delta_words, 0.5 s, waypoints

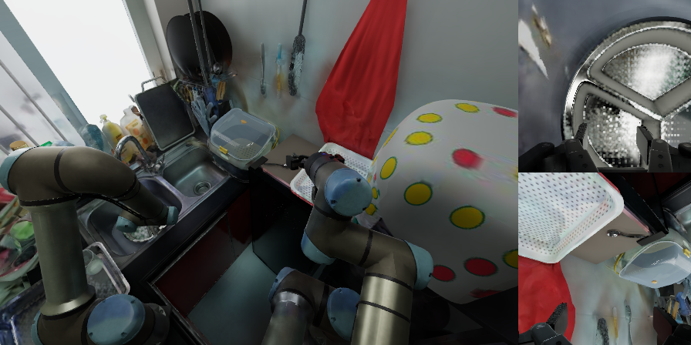R 147 486 495, -3 52 85, -100 -1 -3, 88. L -540 1053 587, -9 99 8, -89 -11 45, 55. Camera 1104, 0 75 66, 100 0 0

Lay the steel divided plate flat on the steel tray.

L left 49 down 11 away 39 tipaway 3 ccw 2 tipleft 3 close 1
